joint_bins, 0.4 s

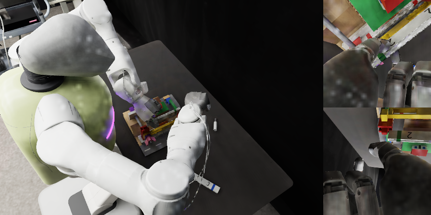R joints 106 -58 -31 104 -111 -12 0, 498 -133 221, 39 27 -88, -71 -52 -48, 21, tips -40 -78 198, -37 -105 196, -20 -74 103, 1 -77 96, 20 -84 87. L joints 109 -20 -39 115 -130 13 -13, 344 -63 131, 50 -1 -87, 14 -98 10, 8, tips -40 84 194, -39 100 194, -20 74 102, 0 76 96, 18 82 86. Camera 68 -598 1023, 30 52 -80, 86 -50 0

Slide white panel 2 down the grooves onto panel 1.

128 128 128 128 128 128 128 62 128 128 128 128 128 128 128 128 128 128 128 128 128 128 128 133 134 120 127 134 121 122 0 128 128 128 128 128 128 128 128 128 128 128 128 128 128 128
